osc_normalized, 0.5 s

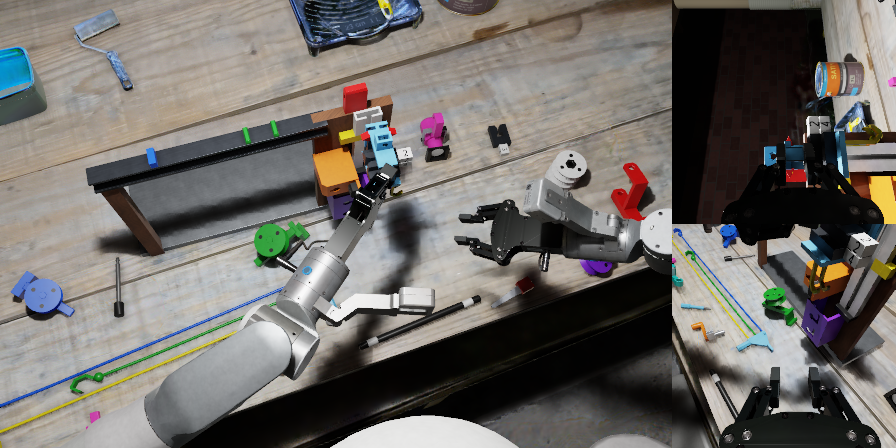R 381 -252 239, 51 73 -45, 84 -54 8, 26. L 454 -147 331, 64 -77 0, 0 0 -100, 16. Camera 119 34 1067, 37 -12 -92, -31 -95 0

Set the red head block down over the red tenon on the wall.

[0.032, -0.186, 0.130, 0.331, -0.228, -0.141, 0.23, 0.222, -0.042, 0.120, 0.003, 0.002, 0.095, 1.00]
